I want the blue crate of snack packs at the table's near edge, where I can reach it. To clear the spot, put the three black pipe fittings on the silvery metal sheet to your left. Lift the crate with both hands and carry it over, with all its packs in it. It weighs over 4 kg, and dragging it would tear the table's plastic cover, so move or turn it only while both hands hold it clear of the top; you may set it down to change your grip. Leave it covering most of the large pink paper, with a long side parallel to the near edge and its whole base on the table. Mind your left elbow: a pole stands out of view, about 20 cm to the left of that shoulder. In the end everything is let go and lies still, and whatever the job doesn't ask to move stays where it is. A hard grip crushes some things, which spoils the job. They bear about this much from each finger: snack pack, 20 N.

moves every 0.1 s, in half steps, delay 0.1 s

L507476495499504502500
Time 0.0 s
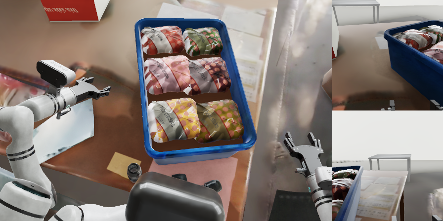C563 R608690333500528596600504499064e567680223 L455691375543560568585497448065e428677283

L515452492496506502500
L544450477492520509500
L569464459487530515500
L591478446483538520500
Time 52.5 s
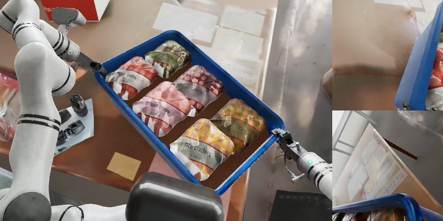C563 R588686331483563575545573449022e600665227 L456689384542589516584468456019e451610329

R502490510500490500490 L487488460497492500490
R501494511499488502490 L484494452496490502490
R501496514499486502490 L482498447496488502490
R500498516499488502490 L483500443496488502490
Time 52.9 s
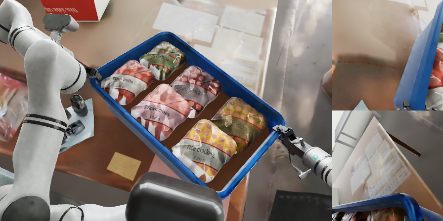C563 R589684333477564574549573453023e603662230 L453687376541589518587467462019e457605327

R498498514499488502490 L481500442496488502490
R497498513499486502490 L483500440496488502490
R494498513499484502490 L483500440495488503490
R493500515499484502490 L483500440495488503490
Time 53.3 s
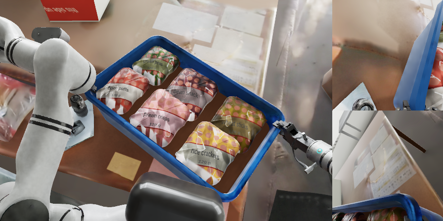C563 R589684336470563571554573457023e605659235 L449687366539590521590467471019e463602325

R490500515499484502490 L483500440496488502490
R488498514497486503490 L484500439496488502490
R490498512497486503490 L485500437495488503490
R488498514499484502490 L488500437495488503490
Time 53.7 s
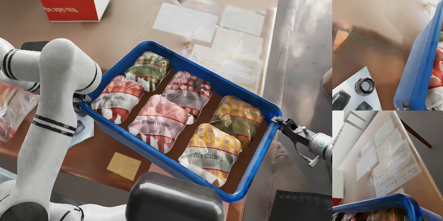C563 R589684340464564568558573463023e607657240 L447686355537590524593467481019e466600323

R485496514499484502490 L488500437494488500490
R484496513499484504490 L487500439494488500490e500484494
R482496511499484504490 L488500440494488500490e497482495
R482496511497486503490 L490500447496488502490
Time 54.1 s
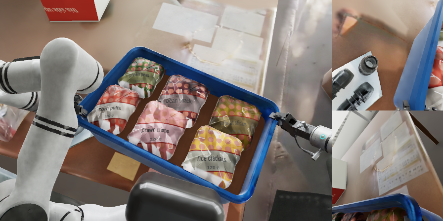C563 R588684343457564564562572469023e608654246 L445686344534591525594468489020e467597322

R482498508497488503490 L492502448496488502490
R484504507499488504490 L494510455494492500490
R483510504499490504490 L496516459494494500490
R483512501499492504490 L495518466496494499490
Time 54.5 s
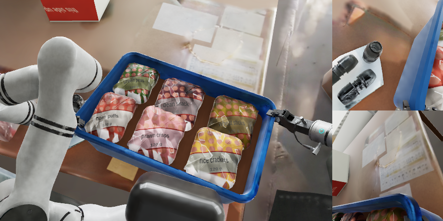C563 R587685346453564561564572474023e608652251 L444687336532591527595468496020e467596322

R484512500499492504490 L495518469496494499490
R487510500499494504490 L498518477
R487510500499496504490 L497518482
R487512494 L496518483
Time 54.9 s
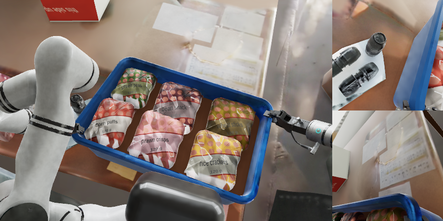C563 R586688347451564559565572476023e607653253 L443690332531591528595468499020e465598323

R488514490 L496518480
R488514487 L497518479
R489512485 L498516477
R489510485 L499514480
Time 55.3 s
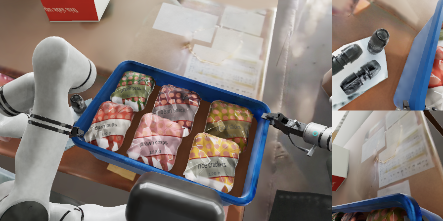C563 R585691346450564559565572476023e607654252 L442693331531591528595468499020e463600324

R488508487 L499514480
R489508488 L502512483
R489508488 L505510485
R488508487 L503508484
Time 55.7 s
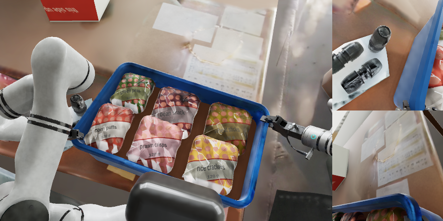C563 R585693345451564559565572476023e606656250 L442695330531591528595468499020e462601325

R488506487 L500508482
R488506487 L500508482
R489508488 L500506482
R490510487 L500506482
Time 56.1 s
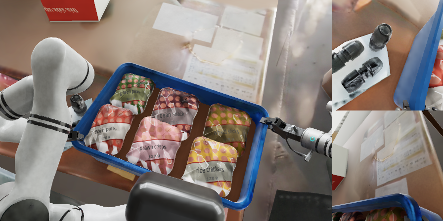C563 R584694344451563559565572477023e606657249 L442696330531591528595468499020e461602325

R492512485496498505490 L502506483
R494516482495498503490 L500506484
R494518482495498503490 L499506483
R496520480495498503490 L499506483
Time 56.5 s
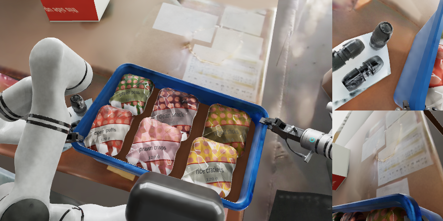C563 R584694344450562560565573478023e605657249 L441697329531591528595468499020e460603326

R497524479493498502490 L499506483
R497524479492498503490 L497506485
R497526479492500503490 L496506483
R497524479492500501490 L496506483
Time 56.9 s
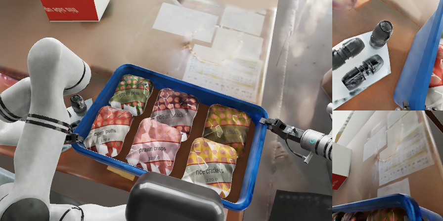C563 R584694344449561561564574479023e605658248 L441698328532591528595467499020e459603326

R497524479492498501490 L496506483
R497526479490498502490 L494506482
R497524479490498502490 L496506480494498500490
R496522483490498499514 L496506483493498502514
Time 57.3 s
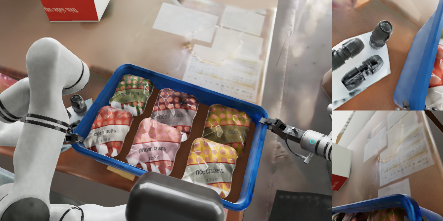C563 R584694344449561561563574479023e605658248 L441698328532590528594467499020e459603326

R495520485490498499511 L497508485493500502513
R496510489493498499510 L499504486494502500511
R495492496 L503500481492502501500
R497496495 L504500480492502501500
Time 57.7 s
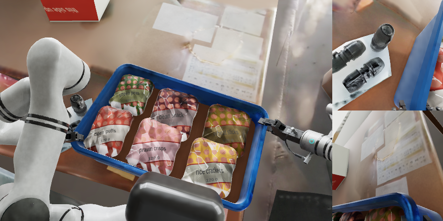C563 R584695343450563560564573477033e605657248 L441697330531590530595467500032e459603326

R495502493 L502506476493502502500
R495506490 L499510473492502501500
R495506490 L500510476492502501500
R495506490 L500510476492502501500
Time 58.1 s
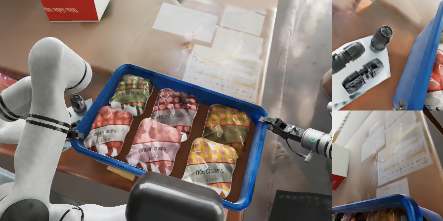C563 R584694344450563560564573477033e606657249 L441696330531590530595468500032e460602326

R494508492 L501510474492502501500
R495506493 L500506482
R497504495 L499504489
R497502497 L500502494
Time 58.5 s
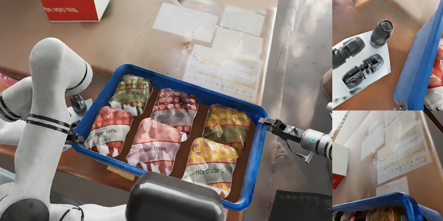C563 R584694343449563559564573476033e606657249 L441697328531591527595468500032e460603326

hold
hold
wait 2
R507494492 L495488496
R512486486 L492478493
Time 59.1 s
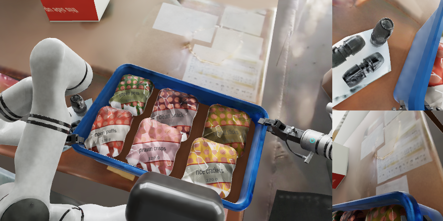C563 R584694342449563558564573476033e606656248 L441697327531591526595468500032e460602326

R521462481 L491454495
R522444477 L487436491
R516432487 L494428495
R508430497 L502428501
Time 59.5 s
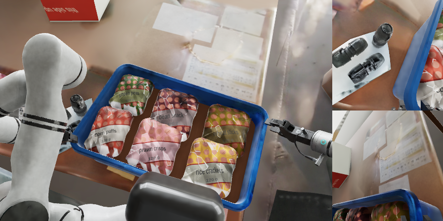C563 R586686339449563558563574476033e609653247 L439687325530592526595469501033e460596324

R503454503 L505456504
R503484503 L505486504
hold
hold
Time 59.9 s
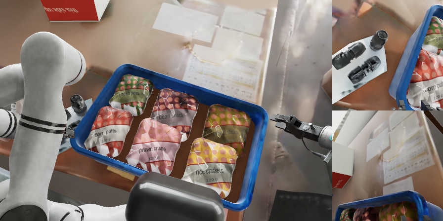C563 R587679338449563558564573476033e611650247 L439680325531592526595468500033e461591321

hold
hold
hold
hold
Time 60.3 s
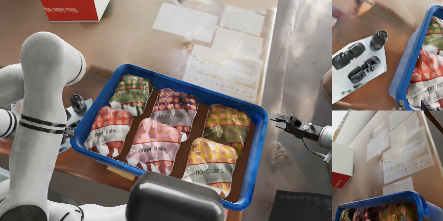C563 R587679339449563558564573476033e611650247 L439680325531592526595468500033e461591321

hold
hold
hold
hold
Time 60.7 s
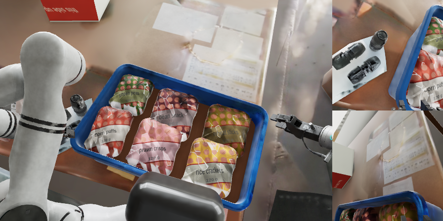C563 R587679339449563558564573476033e611650248 L439680325531591526595468500033e461591321

hold
hold
hold
hold
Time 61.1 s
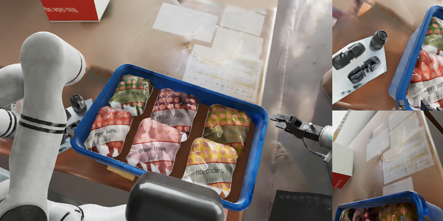C563 R587679339449563558564573476033e611650248 L439680325531591526595468500033e461591321

done
